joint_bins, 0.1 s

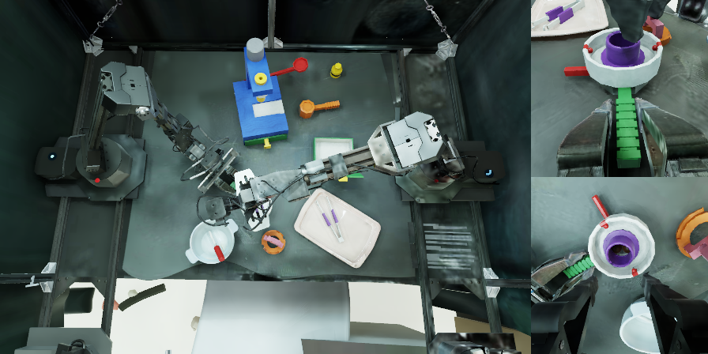R joints 14 35 -23 -5 71 -2, -122 52 78, 4 13 -99, -95 -31 -8, 46. L joints 15 32 54 54 -73 -3, -74 80 19, -61 -76 -24, -78 63 -1, 16. Camera -300 20 983, 27 -1 -96, 1 -100 1

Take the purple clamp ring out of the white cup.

127 129 127 131 132 126 180 128 128 128 128 128 128 0
